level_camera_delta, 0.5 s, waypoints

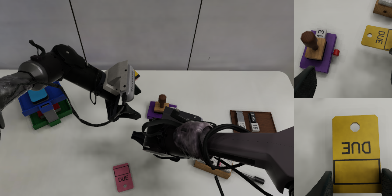R 48 612 282, 10 94 34, 94 3 -34, 45. L -30 525 371, 70 71 1, 1 0 -100, 74. Camera 688, 0 80 59, 100 0 0

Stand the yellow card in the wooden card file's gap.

R540448465457534546495 L500500500500500500501
